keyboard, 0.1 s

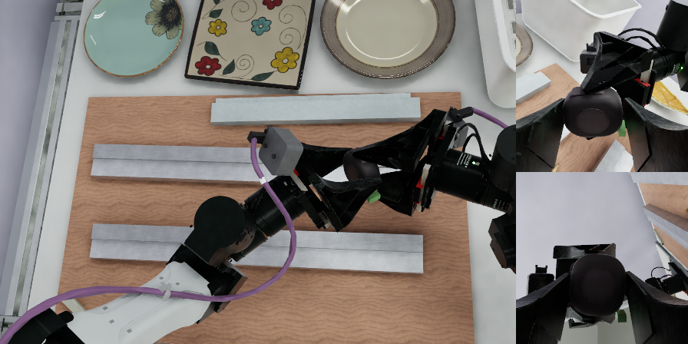R 40 672 204, -89 18 42, -3 90 -44, 55. L 28 656 200, 82 -5 57, 50 -39 -77, 59. Camera 841, -15 95 29, 99 15 0

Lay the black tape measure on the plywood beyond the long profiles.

R> f1 s1 z27 L> f1 x21
